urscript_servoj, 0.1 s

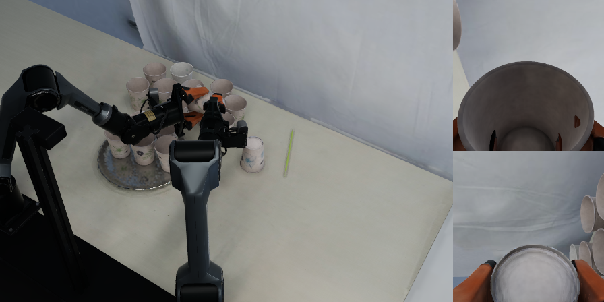R joints 24 112 -50 9 -57 87, 455 -46 189, 91 41 -3, -4 1 -100, 55. L joints -39 117 -58 -15 -52 -81, 448 -3 190, 89 -45 -4, 4 1 100, 66. Camera -496 -666 1215, 59 36 -72, 53 -85 0
servoj([0.4237, 1.9564, -0.8717, 0.1651, -0.9912, 1.5101]) # right
rq_move(115) # right
servoj([-0.6882, 2.0400, -1.0170, -0.2555, -0.9020, -1.4175]) # left
rq_move(86) # left

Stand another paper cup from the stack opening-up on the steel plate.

servoj([0.4237, 1.9564, -0.8717, 0.1660, -0.9892, 1.5100]) # right
rq_move(19) # right
servoj([-0.6828, 2.0424, -1.0194, -0.2494, -0.8983, -1.4092]) # left
rq_move(102) # left
